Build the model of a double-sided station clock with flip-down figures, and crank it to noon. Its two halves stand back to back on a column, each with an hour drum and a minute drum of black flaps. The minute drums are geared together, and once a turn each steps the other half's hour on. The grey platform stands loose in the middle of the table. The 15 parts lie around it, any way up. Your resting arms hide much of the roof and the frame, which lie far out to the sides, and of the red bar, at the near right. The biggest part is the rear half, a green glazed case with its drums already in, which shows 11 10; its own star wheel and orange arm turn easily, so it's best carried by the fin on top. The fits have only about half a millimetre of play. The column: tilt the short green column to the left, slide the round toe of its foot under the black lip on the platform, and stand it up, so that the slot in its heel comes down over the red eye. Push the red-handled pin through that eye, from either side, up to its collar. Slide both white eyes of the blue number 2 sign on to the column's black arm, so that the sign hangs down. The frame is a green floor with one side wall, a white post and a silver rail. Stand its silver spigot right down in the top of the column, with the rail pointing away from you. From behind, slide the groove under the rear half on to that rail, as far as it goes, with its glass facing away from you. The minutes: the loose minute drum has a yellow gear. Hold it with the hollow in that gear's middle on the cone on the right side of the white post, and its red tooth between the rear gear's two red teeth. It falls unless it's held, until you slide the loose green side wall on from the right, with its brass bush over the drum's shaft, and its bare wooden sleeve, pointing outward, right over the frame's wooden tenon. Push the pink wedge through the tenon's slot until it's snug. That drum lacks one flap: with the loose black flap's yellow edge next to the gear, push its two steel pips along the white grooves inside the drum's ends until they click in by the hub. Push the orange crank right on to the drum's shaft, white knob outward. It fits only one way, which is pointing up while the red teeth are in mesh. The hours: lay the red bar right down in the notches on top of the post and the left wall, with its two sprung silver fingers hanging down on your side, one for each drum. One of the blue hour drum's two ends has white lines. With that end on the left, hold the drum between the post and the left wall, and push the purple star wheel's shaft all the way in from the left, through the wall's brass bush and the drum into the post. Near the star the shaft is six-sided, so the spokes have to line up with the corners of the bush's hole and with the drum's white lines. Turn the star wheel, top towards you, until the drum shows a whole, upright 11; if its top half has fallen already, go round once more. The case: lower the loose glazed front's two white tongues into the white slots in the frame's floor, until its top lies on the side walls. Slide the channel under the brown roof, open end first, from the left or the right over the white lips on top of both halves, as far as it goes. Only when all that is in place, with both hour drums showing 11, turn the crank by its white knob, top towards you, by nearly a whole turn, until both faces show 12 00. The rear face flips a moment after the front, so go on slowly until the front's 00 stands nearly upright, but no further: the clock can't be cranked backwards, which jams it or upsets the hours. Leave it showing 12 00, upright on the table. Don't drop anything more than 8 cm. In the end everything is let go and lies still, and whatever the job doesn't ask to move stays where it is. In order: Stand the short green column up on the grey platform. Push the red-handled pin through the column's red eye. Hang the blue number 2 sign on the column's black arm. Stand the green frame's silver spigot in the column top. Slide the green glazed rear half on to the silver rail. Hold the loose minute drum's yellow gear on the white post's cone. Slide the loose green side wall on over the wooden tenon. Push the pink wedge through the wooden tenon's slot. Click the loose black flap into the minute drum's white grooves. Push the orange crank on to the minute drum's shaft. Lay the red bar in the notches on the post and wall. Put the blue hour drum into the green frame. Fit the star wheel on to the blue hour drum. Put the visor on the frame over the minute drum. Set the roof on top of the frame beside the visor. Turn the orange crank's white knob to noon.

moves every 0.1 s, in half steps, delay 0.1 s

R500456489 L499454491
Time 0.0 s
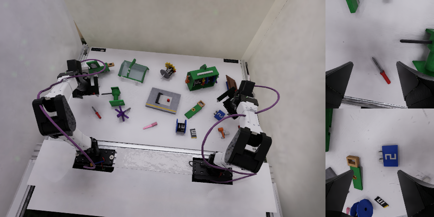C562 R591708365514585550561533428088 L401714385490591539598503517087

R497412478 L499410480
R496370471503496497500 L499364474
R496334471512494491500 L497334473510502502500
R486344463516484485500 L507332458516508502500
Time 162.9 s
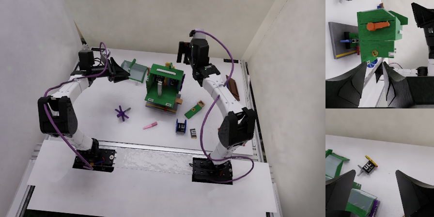C562 R537658417488529595599508510080 L463676393588529538536407488033

R517556553508450484500
R517566553507448481500
R520576550509450480500
R517586548509450480500
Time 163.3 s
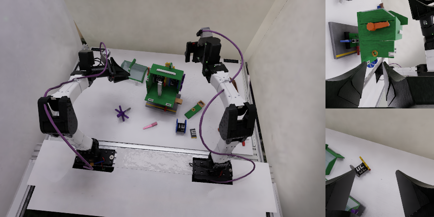C562 R545663425473528592596503527080 L463676393588529538536407488033

R511586546509450482500
R493596542509448486500
R481600542510446491500
R468592542511446493500
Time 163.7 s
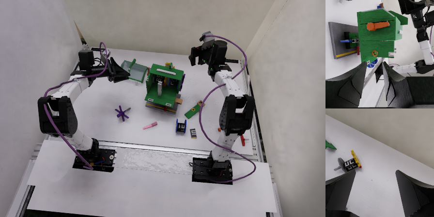C562 R551675431460529587590497543080 L463676393588529538536407488033

R456586535511450498500
R447576528515454499500
R443570522518456502500
R453546517516464502500
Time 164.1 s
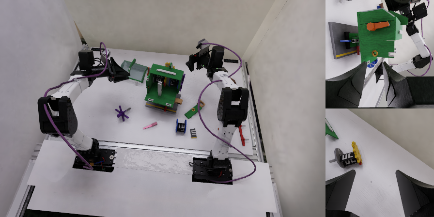C562 R547691436445528578581497558080 L463676393588529538536407488033

R451554506515468501500
R448562496513472500500
R442574490515472501500
R452576487508476501500
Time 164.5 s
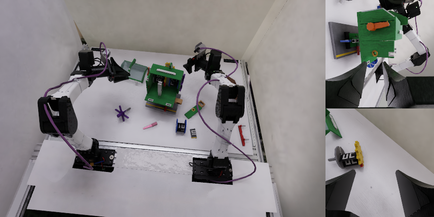C562 R544696438437523574575494566080 L463676393588529538536407488033

R444596478504476499500
R443600475504478499500
R441600470506478500500
R447590475504480499500
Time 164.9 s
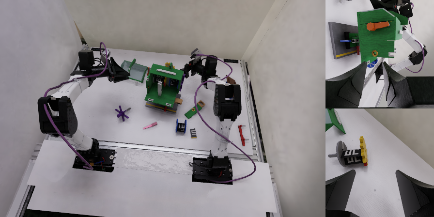C562 R539705436433520571571493570080 L463676393588529538536407488033

R452582474504480499500
R459568479506482500500
R461564478506482500500
R462566476503484499500
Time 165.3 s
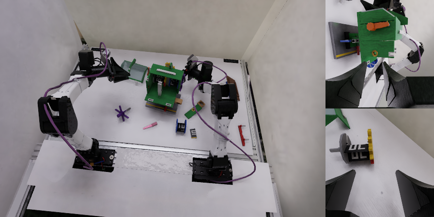C562 R534713435430518569568491572080 L463676393588529538536407488033

R463566474500484500500
R466560475498486499500
R468558476498486499500
R471558475498486499500
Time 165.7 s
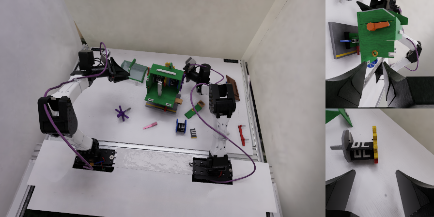C562 R532717434428516567567490574080 L463676393588529538536407488033

R472560473498486499500
R470562472496486499500
R472558473496486499500
R475552476494488498500
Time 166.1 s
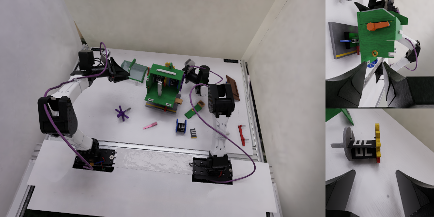C562 R531719433427515567566489574080 L463676393588529538536407488033

R478546477494488498500
R480546478494488498500
R478546477494488498500
R478546477494488498500
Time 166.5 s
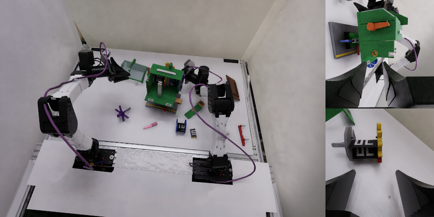C562 R530719433427515566565489575080 L463676393588529538536407488033

R482542479494490498500
R486528484496494499500
R495510492
R500496500
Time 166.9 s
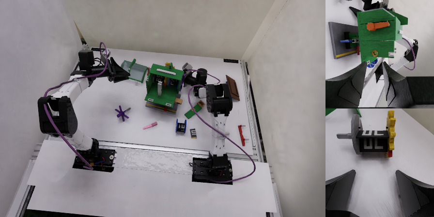C562 R528726430424518562562491578080 L463676393588529538536407488033

R503492503
R503494503
R503496503
R503496503
R504496501
R504496501
R504496501
R504496501
R502496501
R502496501
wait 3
R499496502
R499496502
R493490508
R484486514
R479482518
R472478524
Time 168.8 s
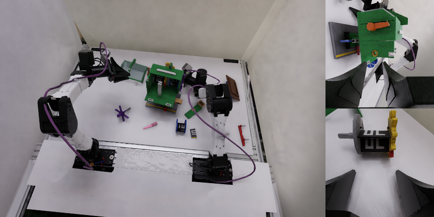C562 R527726430424517562562490578080 L463676393588529538536407488033

R466476528501500503500
R468478531
R473488528
R477500523493502502500
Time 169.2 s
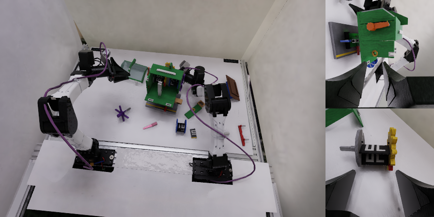C562 R523720433423514562560487579080 L463676393588529538536407488033

R478512520491502501500
R479518516489504500500
R479520516487504500500
R479518516489504500500
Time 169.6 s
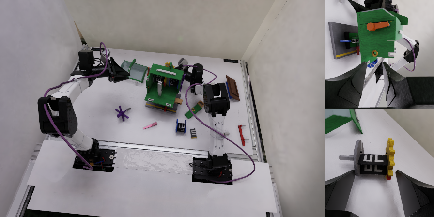C562 R520718435423514562560486579080 L463676393588529538536407488033

R483516517489502500500
R488518515491502501500
R492522510489502500500
R494524506489502500500
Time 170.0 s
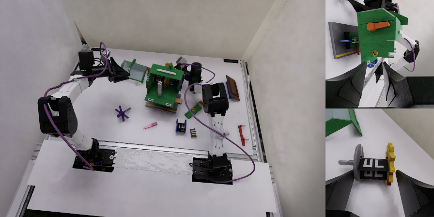C562 R519717436423514562560486579080 L463676393588529538536407488033

R495522507491502501500
R495520509491502501500
R494518506493502502500
R495512502494502500500
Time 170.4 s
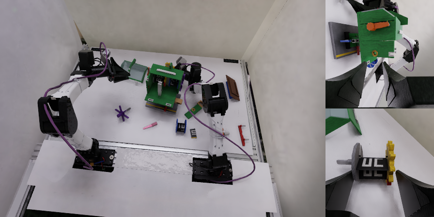C562 R518719437423515562561488579080 L463676393588529538536407488033

R496504501
hold
R501494503
R502494501
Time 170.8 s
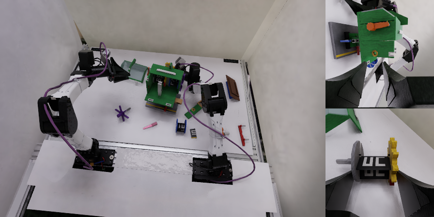C562 R518721437423517562561491578080 L463676393588529538536407488033

R502496501
R502496501
R502496501
R502496501
R502496501
R502496501
R502496501
R502496501
R502496501
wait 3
R500496500502500501460
R500496500502500501460
R500498500502500501460
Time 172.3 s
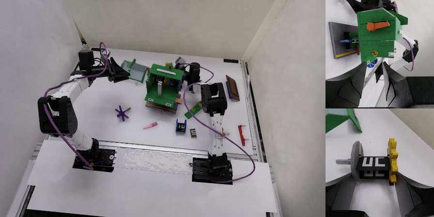C562 R518721437423517562561491578069 L463676393588529538536407488033

R500498500502500501460
R500496500502500501460
hold
hold
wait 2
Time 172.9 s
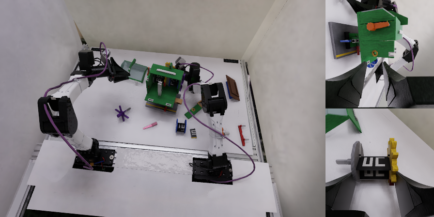C562 R518720437424517562562490578069 L463676393588529538536407488033

hold
hold
hold
hold
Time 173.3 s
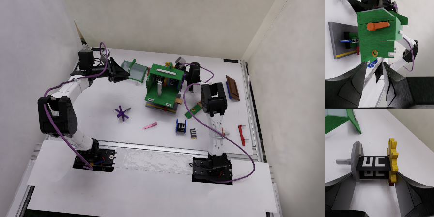C562 R518720437424516562562490578069 L463676393588529538536407488033

hold
R503470497
R505438498
R538414482497492503490
R568390465496486505490
R590392458495480507490
R595410454493478508490
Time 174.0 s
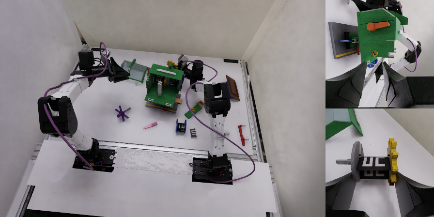C562 R523712436422516561560492579069 L463676393588529538536407488033

R580438448489476507490
R542470447485476505490
R537474443483474505490
R539468440485472505490
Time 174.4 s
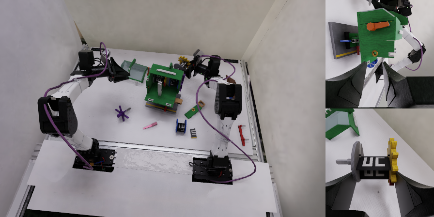C562 R539703433420514558558496581069 L463676393588529538536407488033

R555454437487470506490
R552450449492476504490
R556442450494478504490
R551434448494476504490
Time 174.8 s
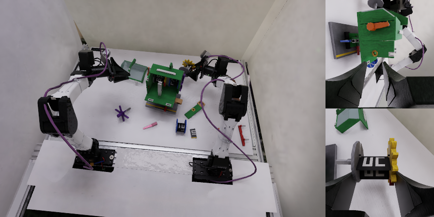C562 R548702426415517550552504585069 L463676393588529538536407488033

R554428439494474506490
R535432445496476505490
R531440426490484503490
R517448406485490499490
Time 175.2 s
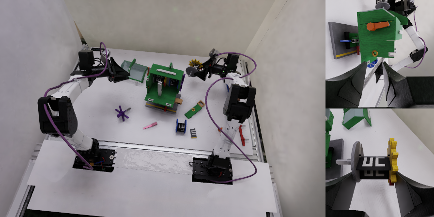C562 R557697422413518546547507588069 L463676393588529538536407488033

R512448390482494496490
R502452405486494497490
R493464402489496500490
R485478401489498500490
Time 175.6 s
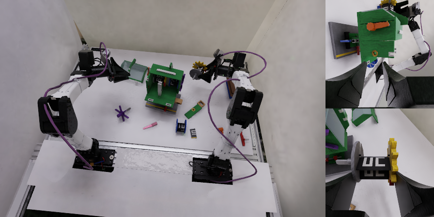C562 R560690412413523544547508588069 L463676393588529538536407488033

R476484389489498502490
R479474416
R480462420502498501490
R477464417504498501490
